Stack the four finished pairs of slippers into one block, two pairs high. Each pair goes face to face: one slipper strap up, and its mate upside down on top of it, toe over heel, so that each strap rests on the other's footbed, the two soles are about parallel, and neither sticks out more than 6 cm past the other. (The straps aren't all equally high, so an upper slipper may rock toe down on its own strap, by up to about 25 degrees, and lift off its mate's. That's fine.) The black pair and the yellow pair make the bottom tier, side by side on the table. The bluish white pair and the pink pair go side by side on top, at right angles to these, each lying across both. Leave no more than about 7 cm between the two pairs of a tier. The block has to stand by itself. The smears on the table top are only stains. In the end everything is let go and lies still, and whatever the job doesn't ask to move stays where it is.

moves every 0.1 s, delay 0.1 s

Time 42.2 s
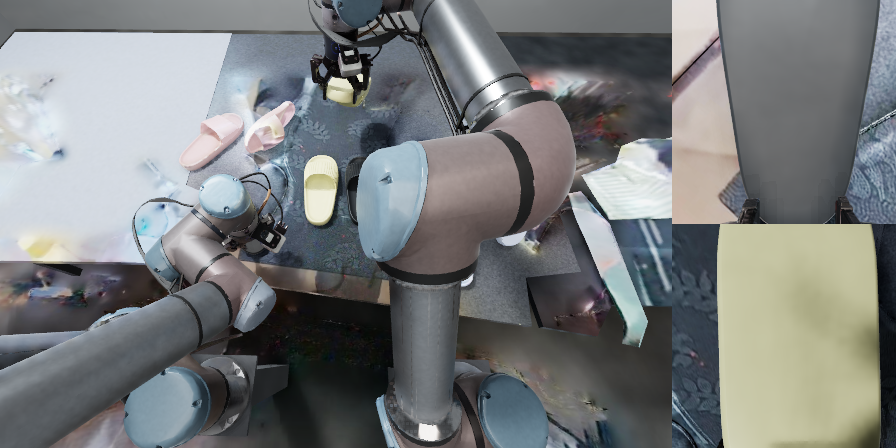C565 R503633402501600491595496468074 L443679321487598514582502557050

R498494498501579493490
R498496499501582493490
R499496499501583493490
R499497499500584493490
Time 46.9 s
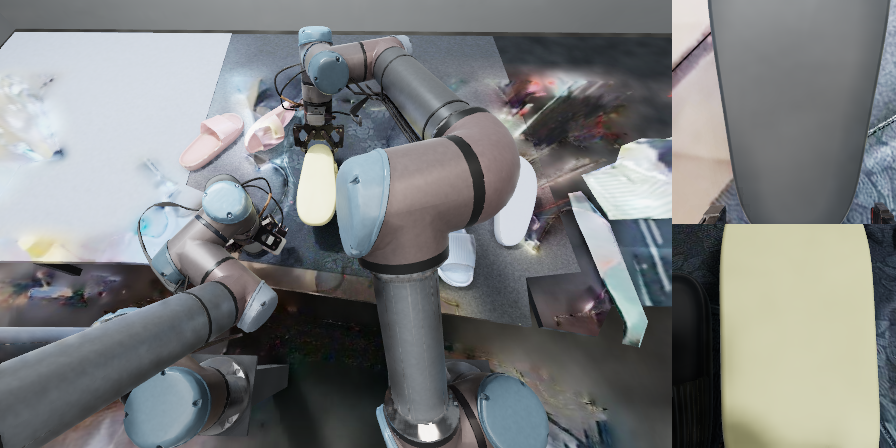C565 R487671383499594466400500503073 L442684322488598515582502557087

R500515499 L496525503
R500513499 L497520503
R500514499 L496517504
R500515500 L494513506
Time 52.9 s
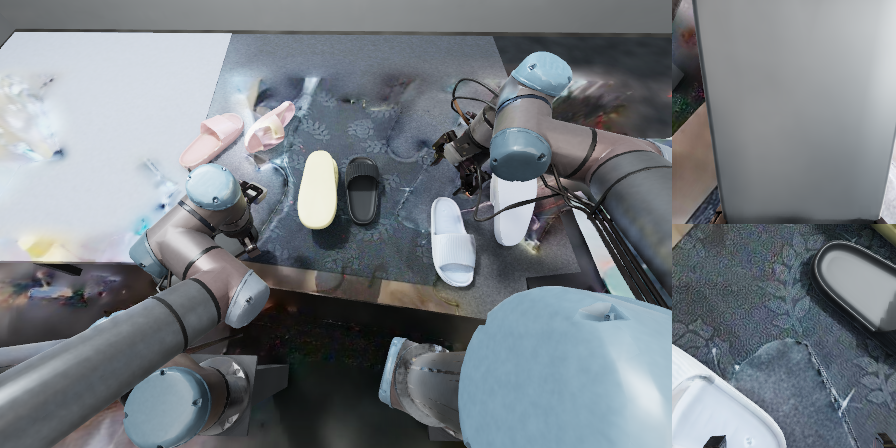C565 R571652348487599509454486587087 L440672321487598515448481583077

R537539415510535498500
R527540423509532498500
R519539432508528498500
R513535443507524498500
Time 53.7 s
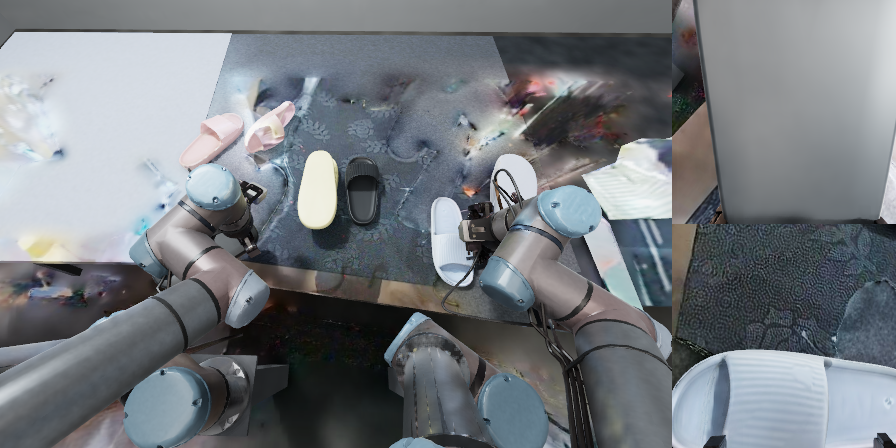C565 R584668316499597526497474597087 L440672321487598515448481583076

R500505494
R500502497
R500501498
hold
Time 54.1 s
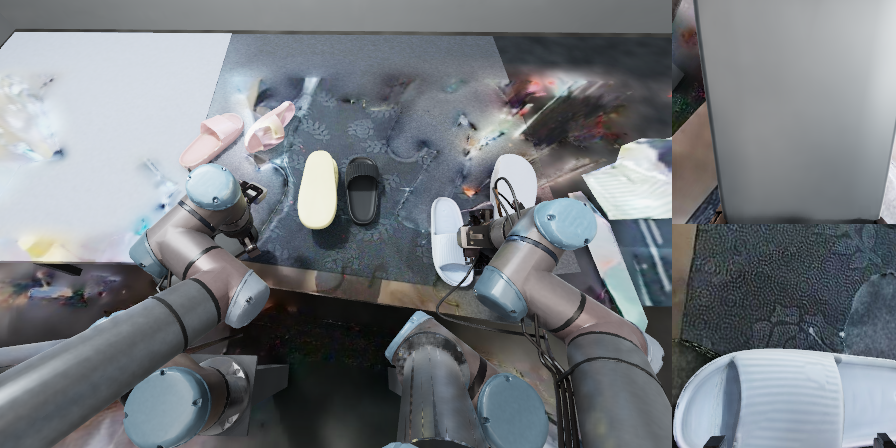C565 R584669314500596527500473596087 L440672321487598515448481583076

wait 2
L503497504501499499490
L513491514501496498490
L528482529502490497490
L547472547503484495490
L566463564504478493490
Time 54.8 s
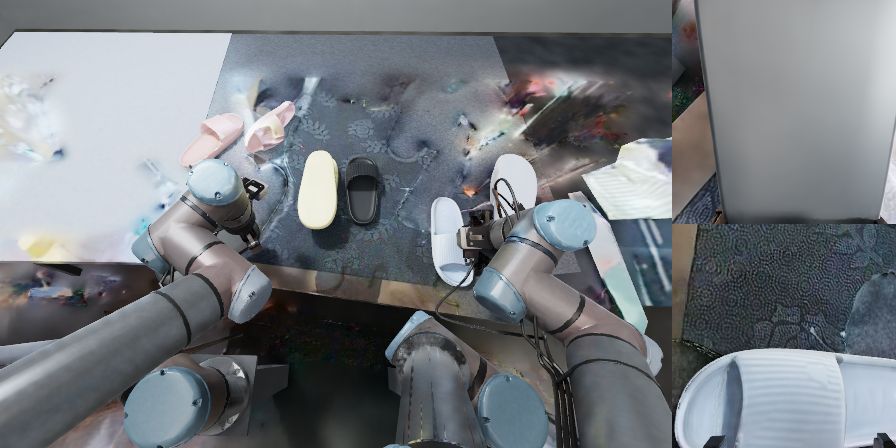C565 R584669313500596527500473596087 L443671324487598515445481581076

L584457579505472491490
L570465565504477493490
L580464572504473492490
L590464577503470491490
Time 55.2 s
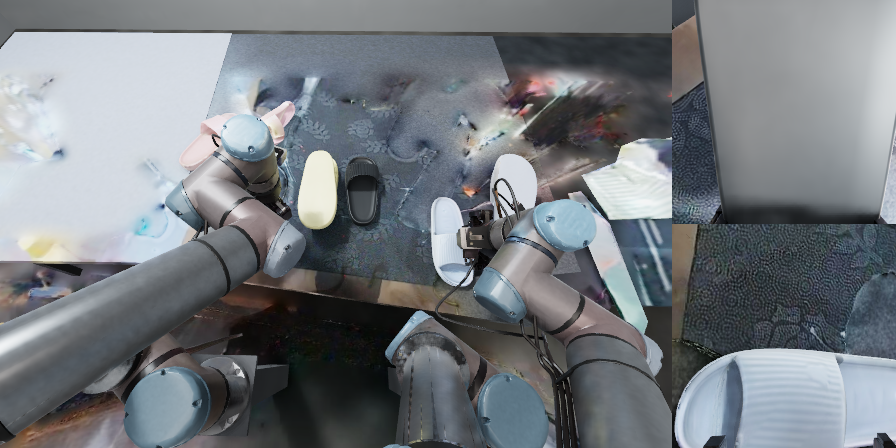C565 R584669313500596527500473596087 L459661340490598516429482568076

L574472562503476492490
L585471569503472491490
L593472572503470490490
L604473577503467489490
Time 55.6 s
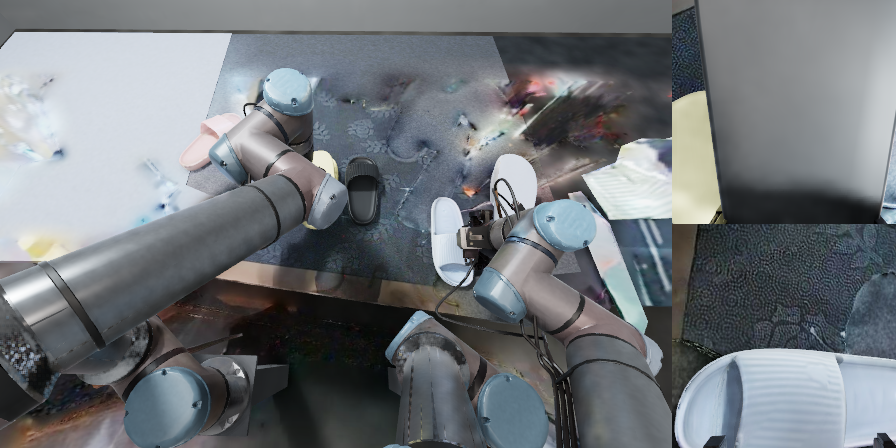C565 R584669313500596527500473596087 L478654357493598517414486549076

L583480561502473491490
L584483559501473491490
L580487554501474492490
L578490550501475492490
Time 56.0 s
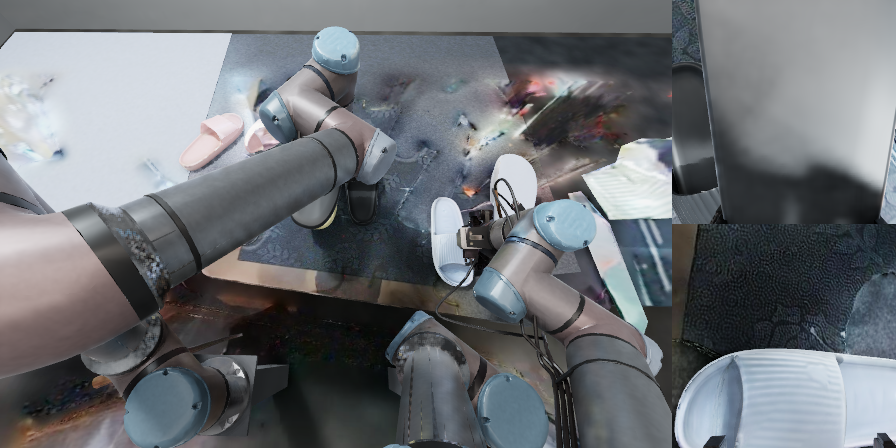C565 R584669313500596527500473596087 L500648373497598518404492526076

L570493543501477493490
L555495532500483494490
L537497521500489496490
L522499512500494497490
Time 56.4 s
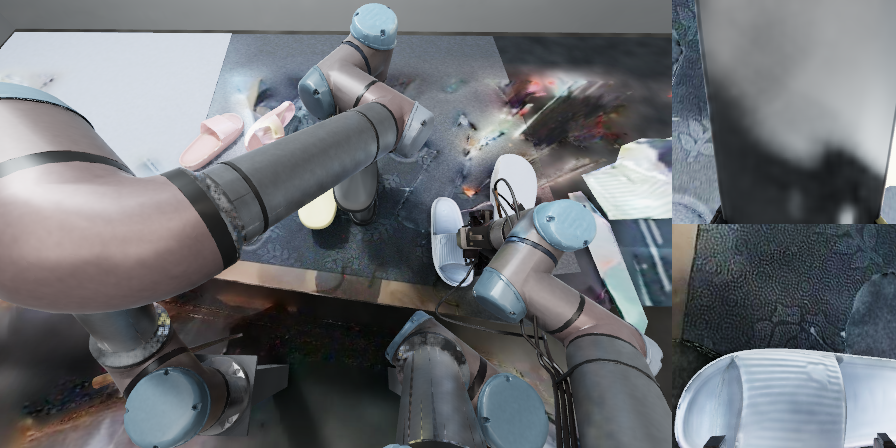C565 R584669313500596527500473596087 L517646384500598518400498508076

L512500506500497499490
L506500503
L504500501
L502500501
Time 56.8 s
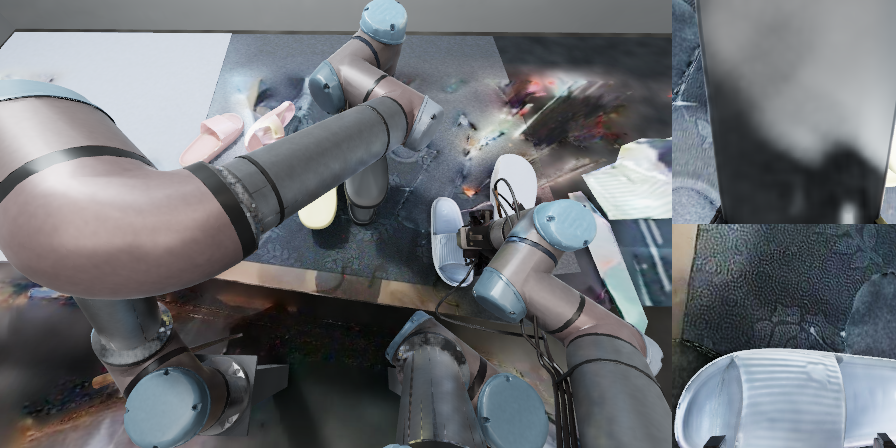C565 R584669313500596527500473596087 L520646386500598518400500504076

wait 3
L501506500
L501512500499500500490
L501518500
L501523499
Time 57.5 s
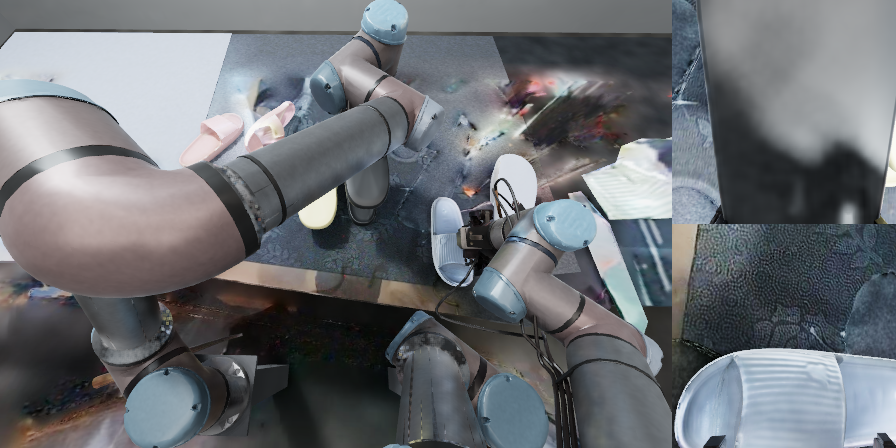C565 R584669313500596527500473596087 L521647386500598518400500504076

L501525499498499500490
L500526499
L500521499
L500521499498500500490
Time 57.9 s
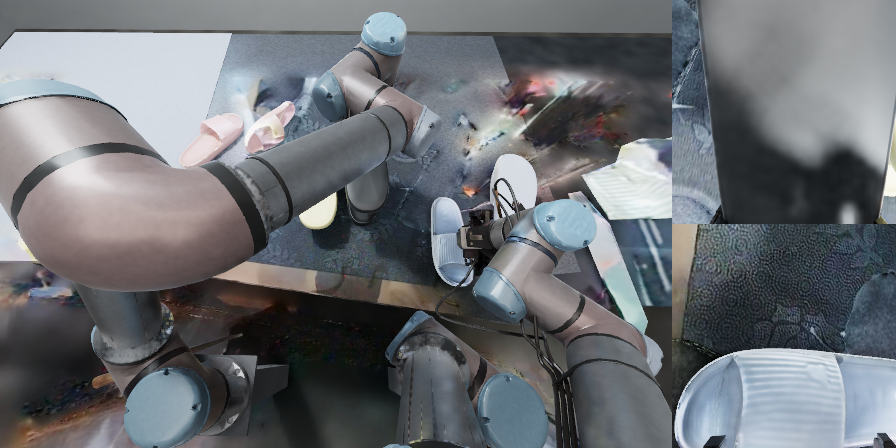C565 R584669313500596527500473596087 L521653386500599516400500503076

L500521499
L500523499497500500490
L500524499
L500525499
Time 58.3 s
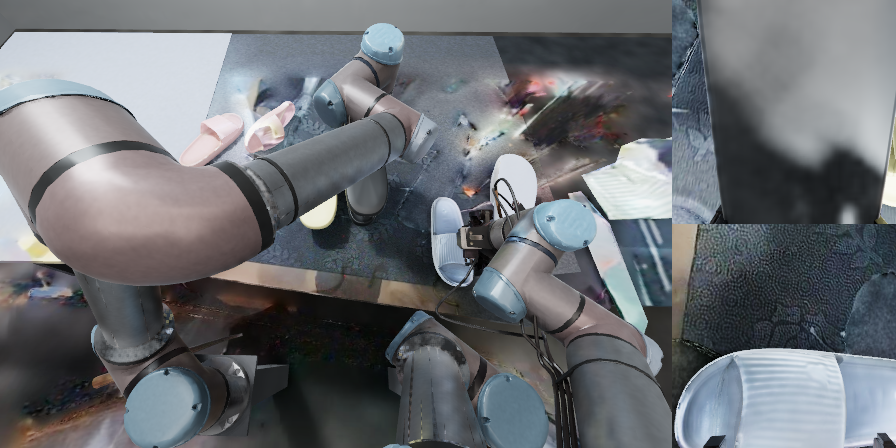C565 R584669313500596527500473596087 L521657386500599515400500503076

L500525499498500500490
L500521499
L500521499498500500490
L500521499
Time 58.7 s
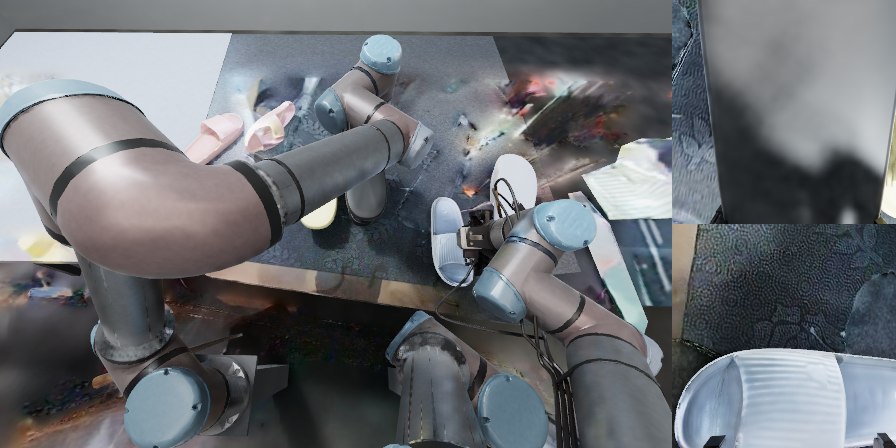C565 R584669313500596527500473596087 L521663386500599514400500503076

L500523499498500500490
L499524499498499500490
L499525499497499500490
L499526499
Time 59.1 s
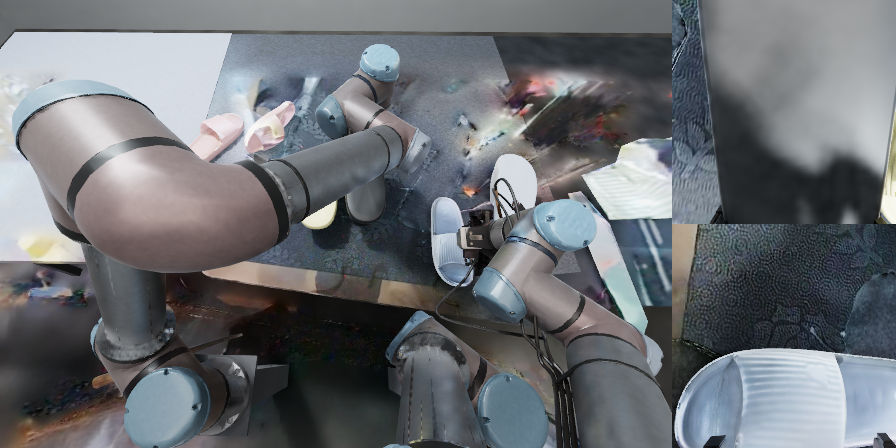C565 R584669313500596527500473596087 L521668386500599512400500503076

L500521500
L500520500
L500518500
L500514500
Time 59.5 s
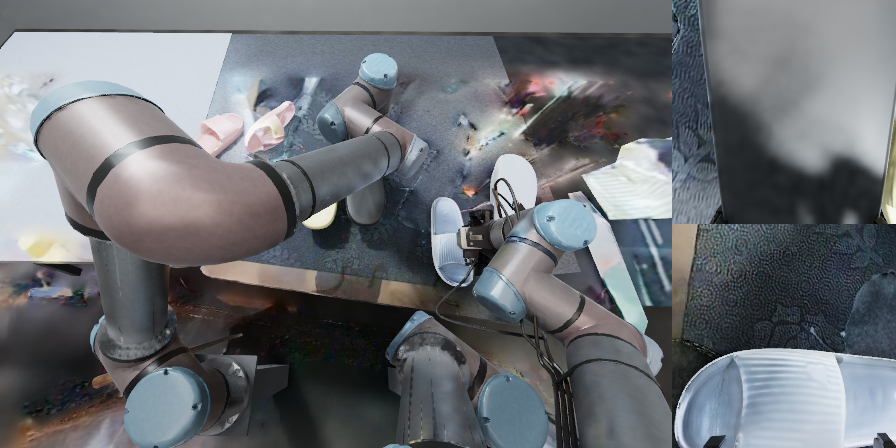C565 R584669313500596527500473596087 L521673386500599510400500502076

L499510499
L499507499500500500514
L499505499500500500511
L499503499500500500511
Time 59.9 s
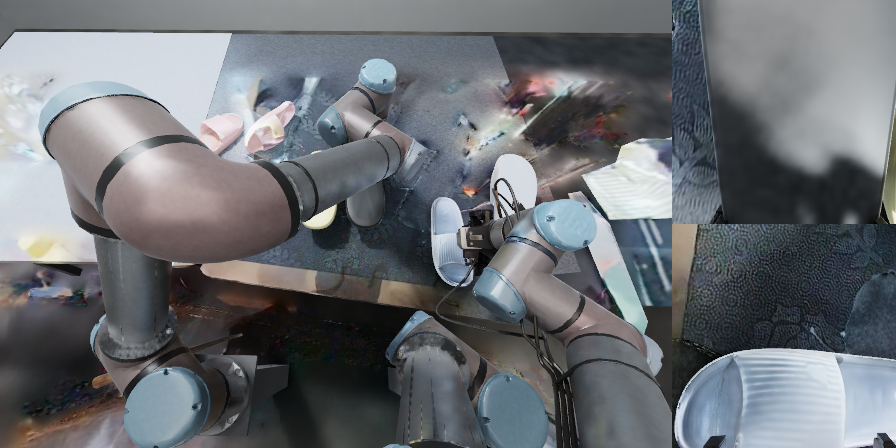C565 R584669313500596527500473596087 L521675385500599510400500502076

L499503500500500500511
L500494502500500500511
L500486504
L500465502
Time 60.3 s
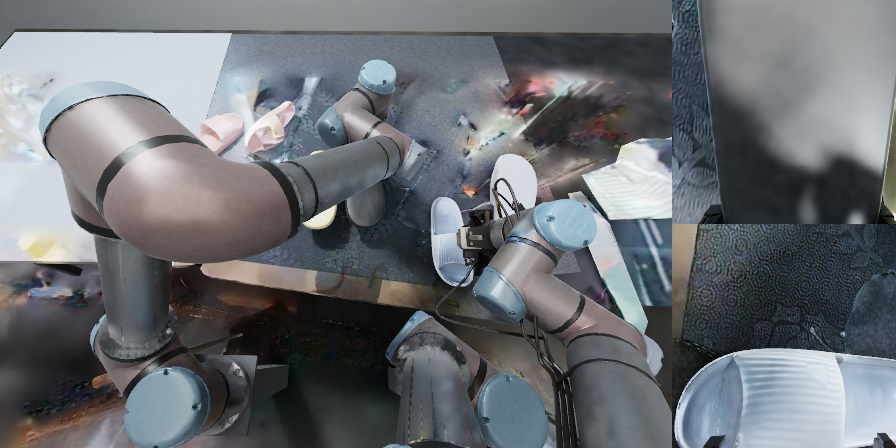C565 R584669313500596527500473596087 L521676385500599510400500502087

L500446500
L485431500500492499500
L470423501499484498500
L456420502499476497500
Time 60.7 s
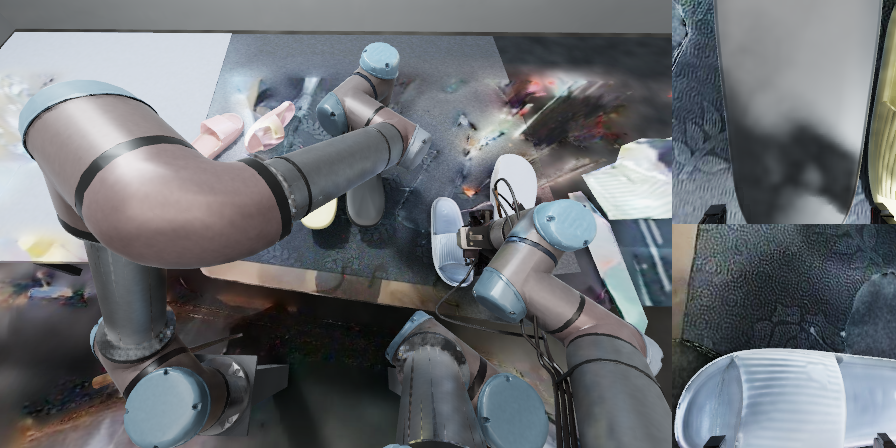C565 R584669313500596527500473596087 L520663386499600510400500499087

L462438502499479498500
L457437502500477497500
L468455501500483498500
L477468501500488498500
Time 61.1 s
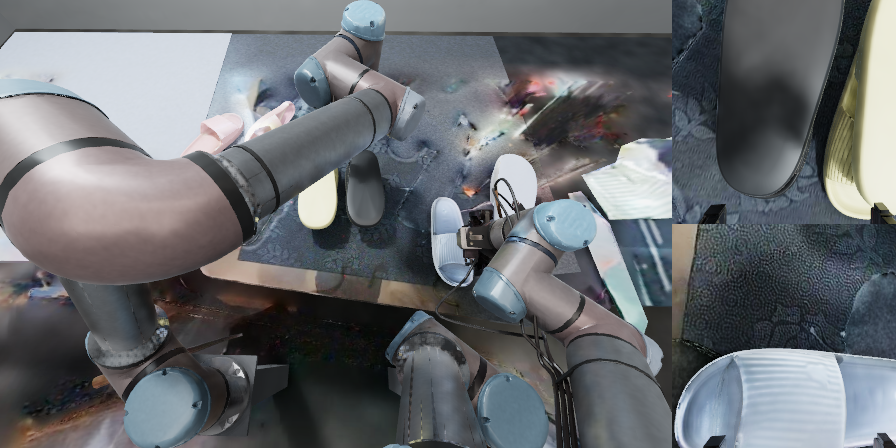C565 R584669313500596527500473596087 L511649386500600509402501482087

L486481500500493499500
L493489500500496499500
L497494500
L499496500
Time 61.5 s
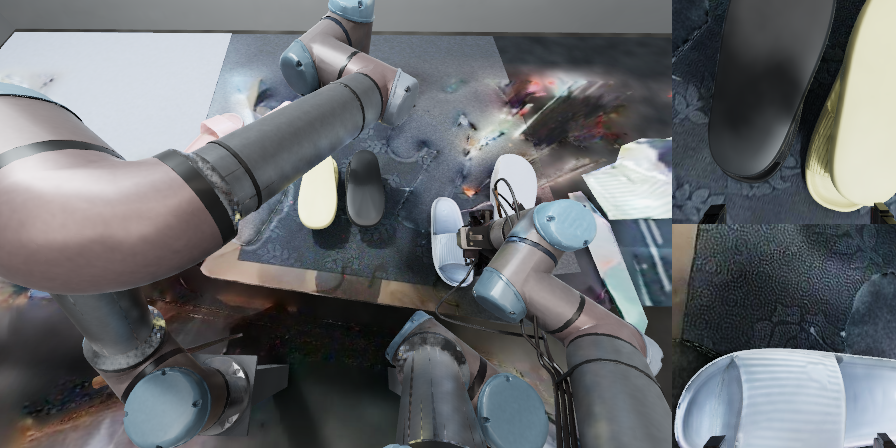C565 R584669313500596527500473596087 L507643387500600509403502475087

L500497500
L500498500
L500498500
hold
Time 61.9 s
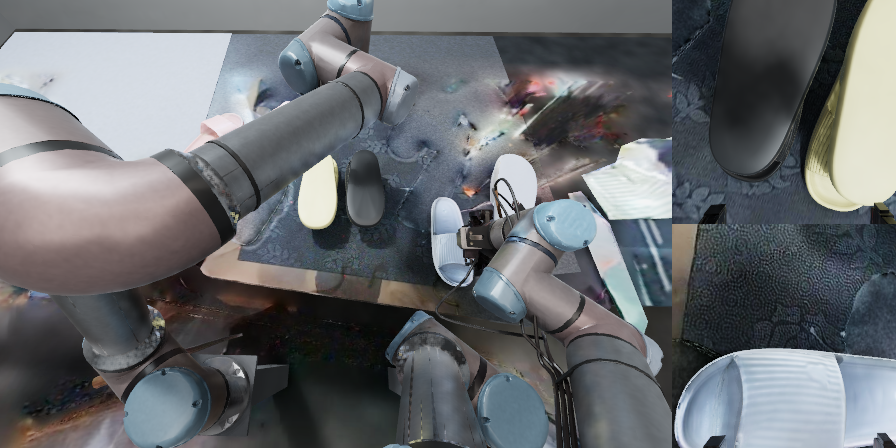C565 R584669313500596527500473596087 L506643387500600509403502474087

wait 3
L497500502500499500500
L490503505500495500500
L480506511500489499500
L466511517499481499500
L451517523499473498500
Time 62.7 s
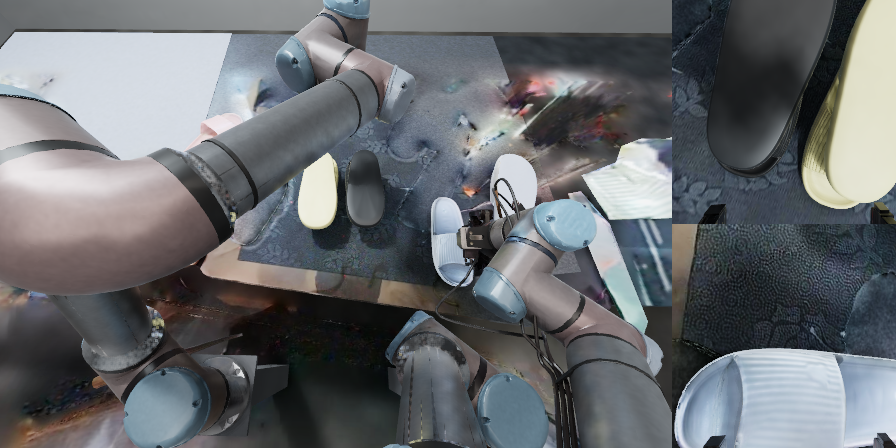C565 R584669313500596527500473596087 L504642388500600509405503470087

L436523528498465497500
L421527532498458496500
L408530534498452496500
L396533533498446495500
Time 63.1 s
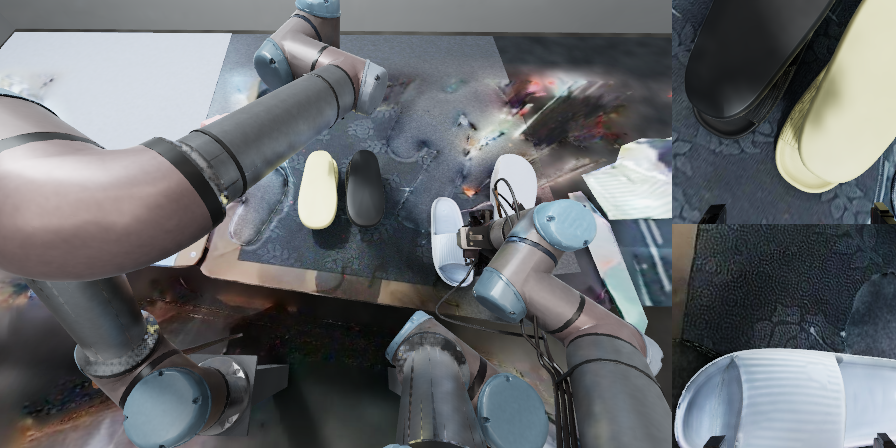C565 R584669313500596527500473596087 L490646394500600509416505446087

L386536531498442495500
L377538527498438494500
L404531519498452496500
L399531515498450496500
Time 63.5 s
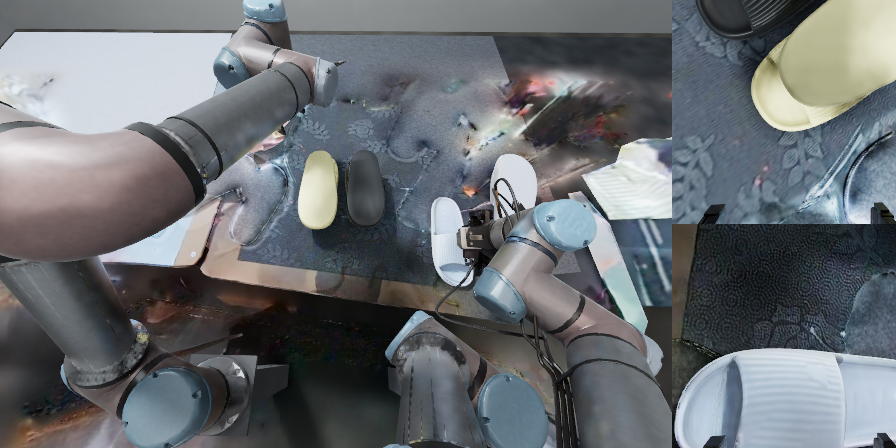C565 R584669313500596527500473596087 L464654402501600508450507414087

L394532510498448495500
L382535507498442495500
L373538502498438494500
L401530499498451496500
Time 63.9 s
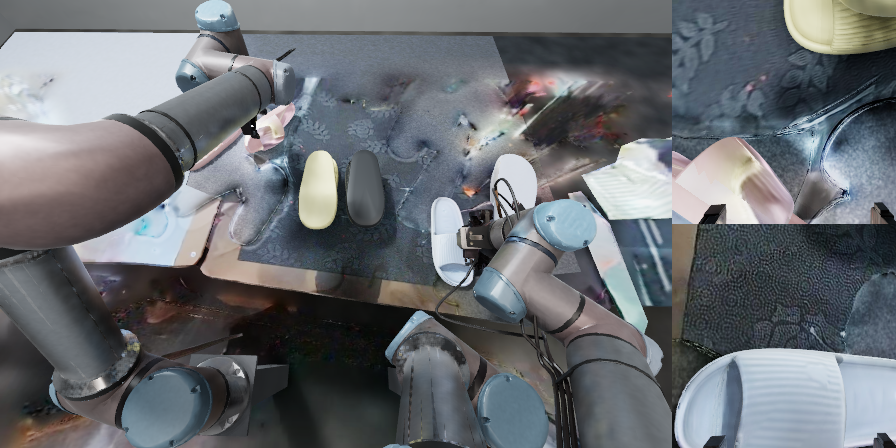C565 R584669313500596527500473596087 L439661406502600507492507401087

L400530494498451495500
L401530489498451495500
L396531485498449495500
L396532481498448495500
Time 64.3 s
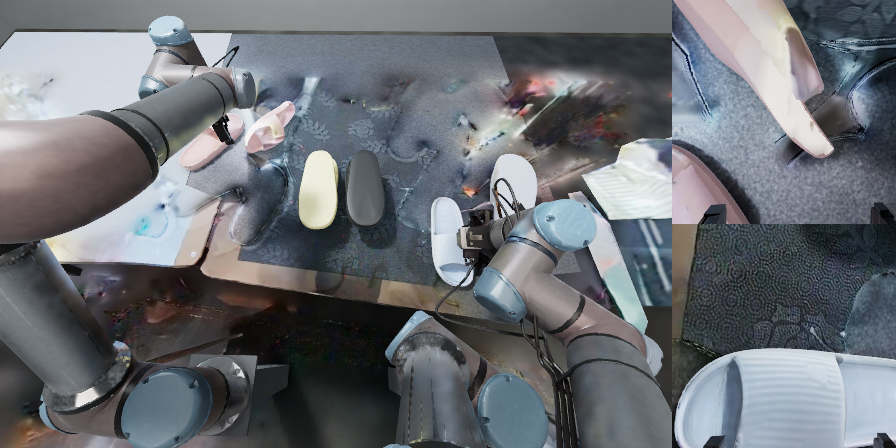C565 R584669313500596527500473596087 L413667405503600507535505406087

L401530478498451495500
L411528477498455496500
L423524478499461496500
L439520480499469497500
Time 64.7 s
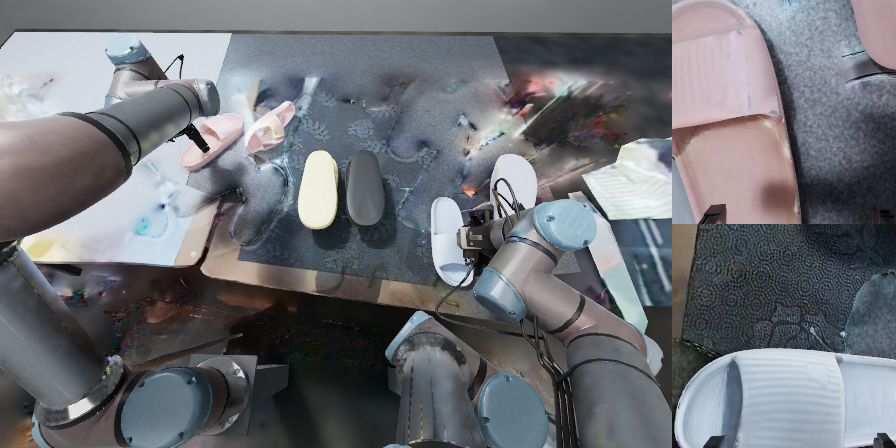C565 R584669313500596527500473596087 L387674400504600507573502432087

L456516485499477498500
L472512489499486499500
L484508493499492499500
L492506496499496499500
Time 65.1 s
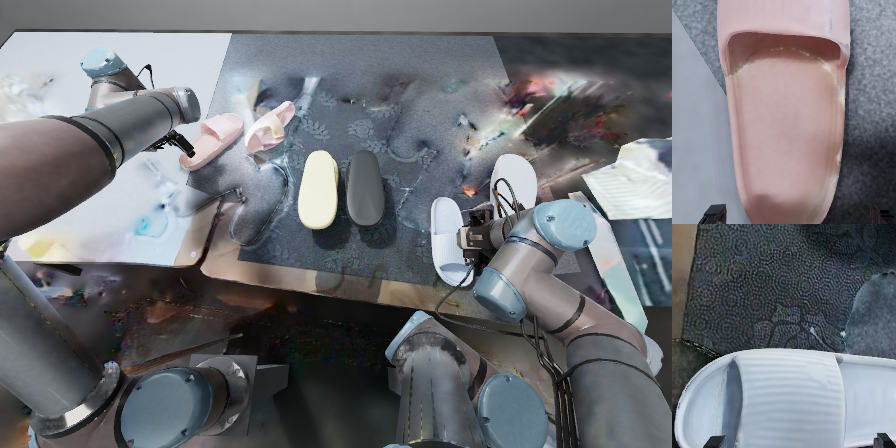C565 R584669313500596527500473596087 L377677397505600508583500445087

L496505497
L499504498
L500504499
L500503499
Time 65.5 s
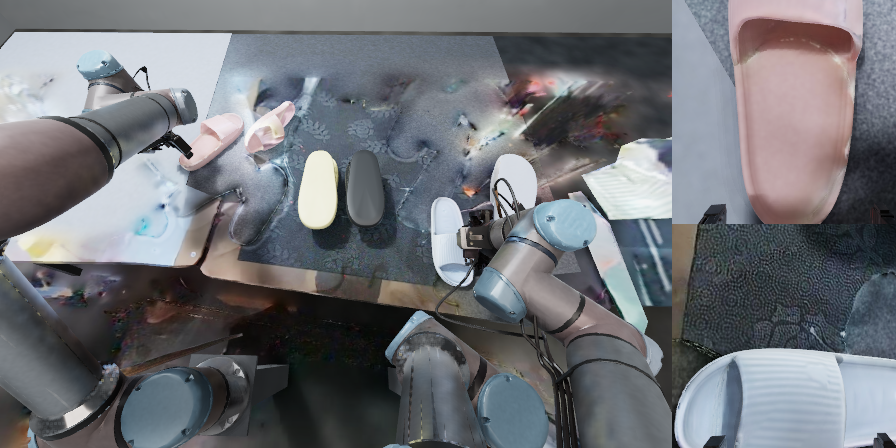C565 R584669313500596527500473596087 L376678397505600508585500447087

L500503499
L500503499
L500503499
L500503500
L500503500
L500502500
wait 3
L501506500
L501512500
L501518501
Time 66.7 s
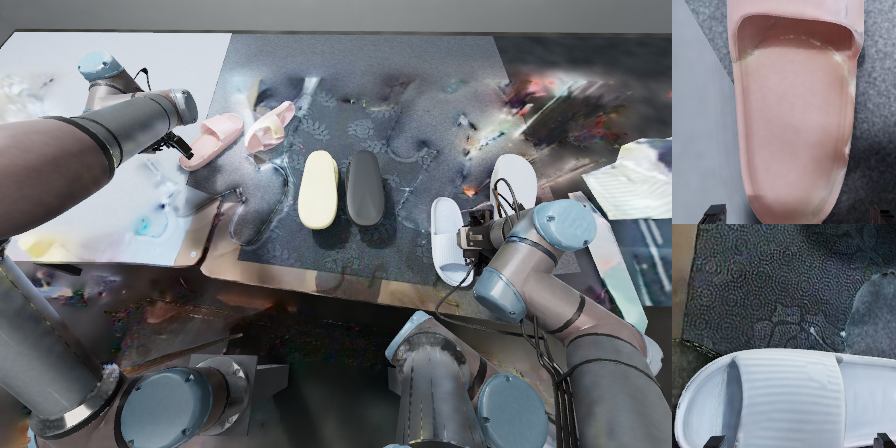C565 R584669313500596527500473596087 L376679397505600507585499447087

L502522501
L502520500
L502521500
L502522501
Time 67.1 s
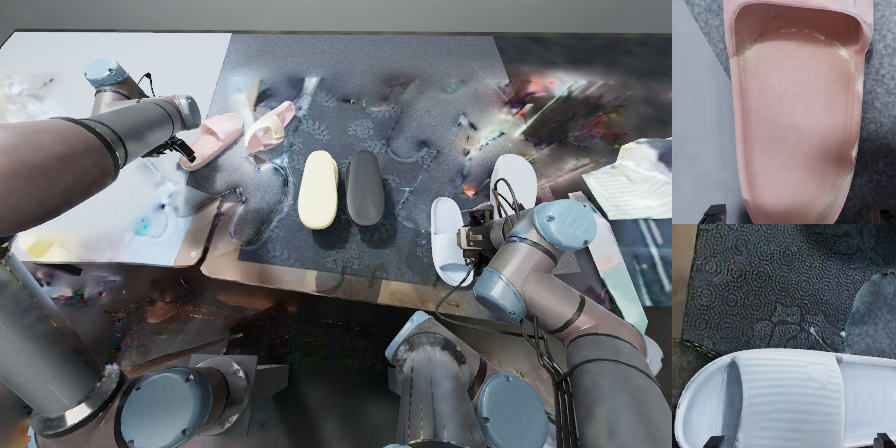C565 R584669313500596527500473596087 L376684397505600507585499447087

L502523501
L503524501
L503521501
L504519503
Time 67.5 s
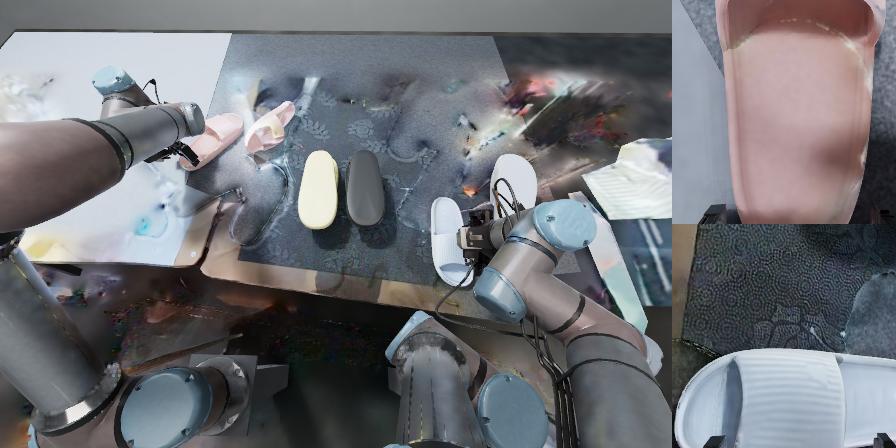C565 R584669313500596527500473596087 L376688397505600507585499447087

L505517505
L504513504
L503508504
L502505503501500501460
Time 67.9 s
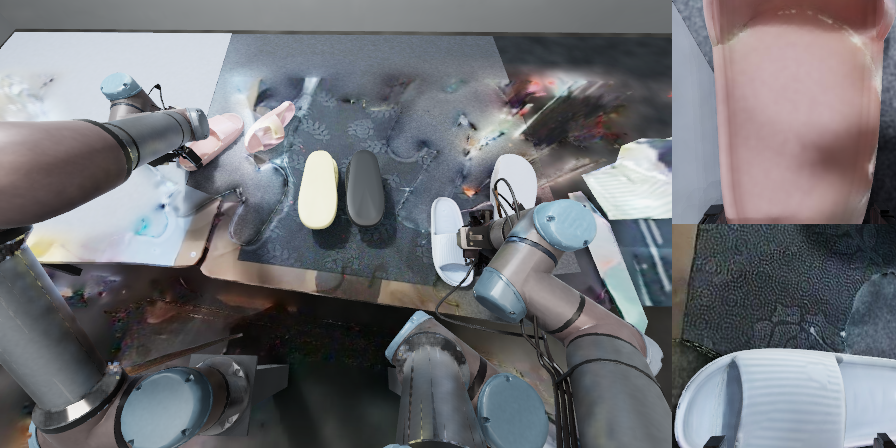C565 R584669313500596527500473596087 L377692398505600507585499447087

L502503503501500501460
L502502502501500501460
L501502500
L501502499500500500460
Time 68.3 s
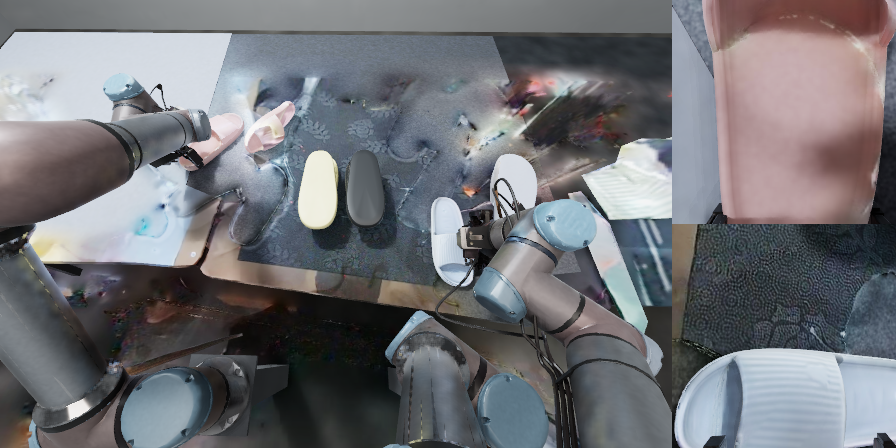C565 R584669313500596527500473596087 L377693399505600508585500447078

L501499498499500500460
L501492498499500500460
L501485498499500500460
L501464498
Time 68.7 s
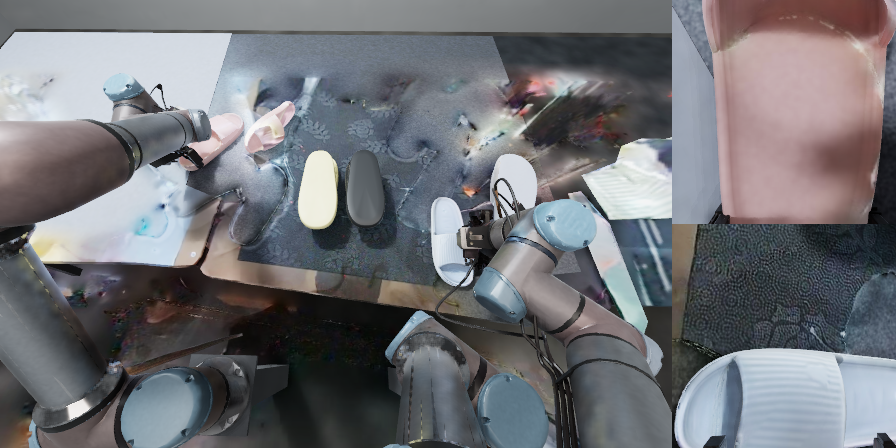C565 R584669313500596527500473596087 L377693398505600507585500447077

L501445500
L516430498501509501490
L531422496501517501490
L544419493501525501490
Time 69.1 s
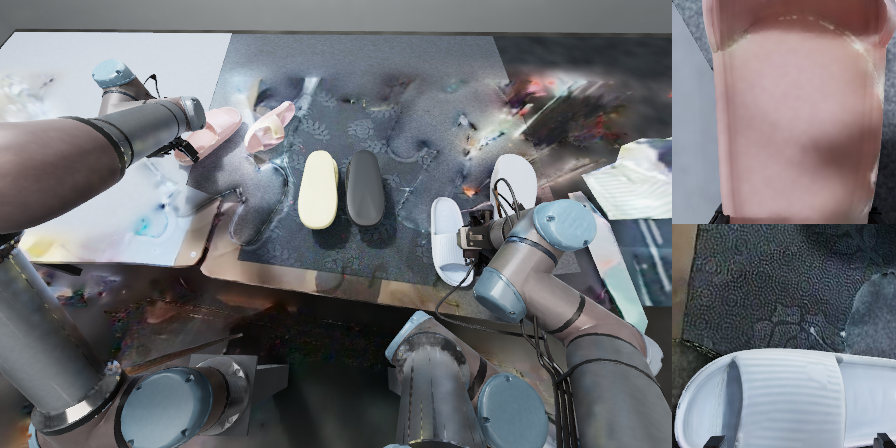C565 R584669313500596527500473596087 L378682398505600507584499446077

L538437494501521500490
L543437493500524500490
L532455495500517500490
L523468497500512500490
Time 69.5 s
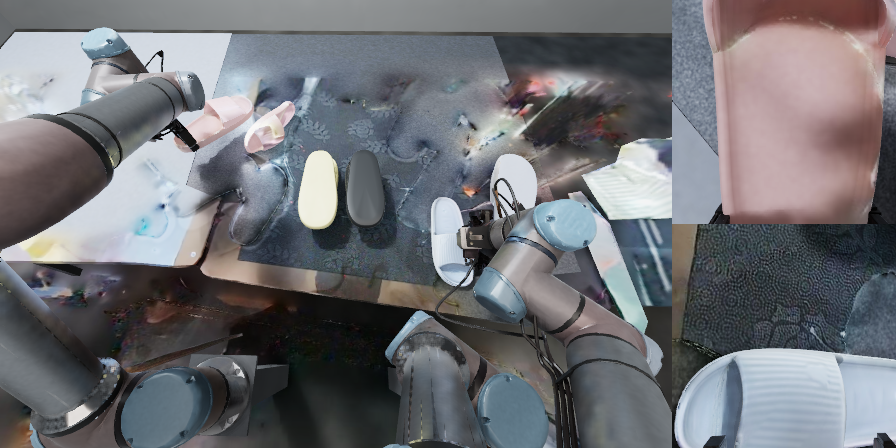C565 R584669313500596527500473596087 L388666396506600506573500431077

L514480498501507500490
L508489499501504500490
L504493500
L502496500
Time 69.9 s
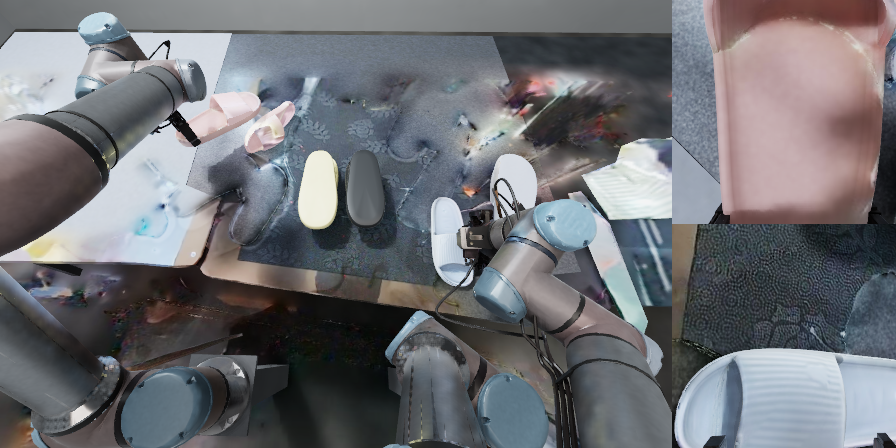C565 R584669313500596527500473596087 L392660396506600506567500426077

L502497500
L501498500
L501498500
L501498500
L501498500
L501498500
hold
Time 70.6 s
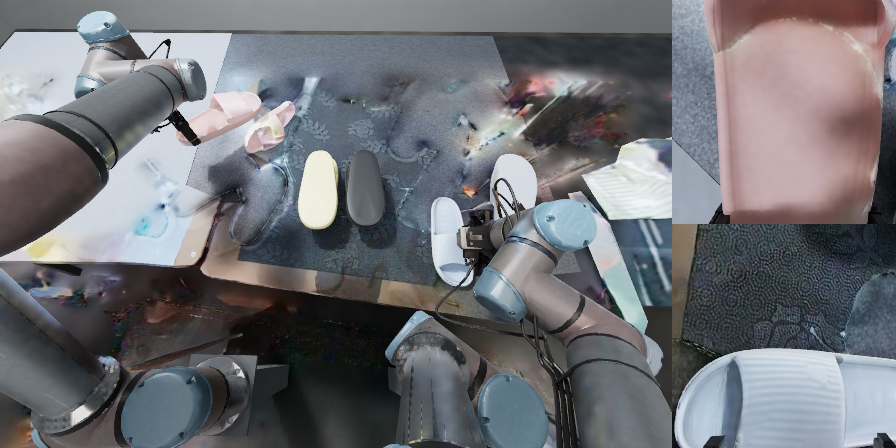C565 R584669313500596527500473596087 L392660396506600506567500425077

hold
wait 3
L513501501500503500490
L546501504500511500490
L594500505500522500490
